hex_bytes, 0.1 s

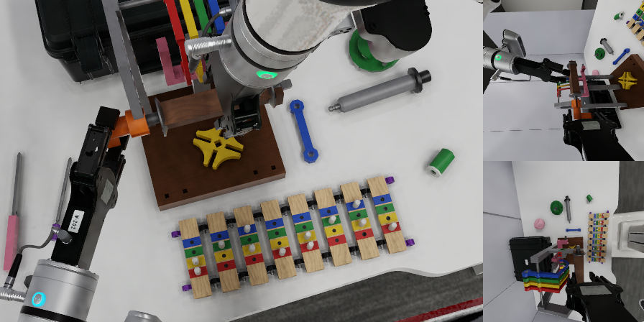R -19 554 261, -23 96 17, 25 23 -94, 41. L -128 596 241, 22 -1 97, 1 100 0, 50. Camera 822, 0 94 34, 100 0 0

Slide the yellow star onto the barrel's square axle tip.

8038327D480380F84601D7C77FB7E1800800800356
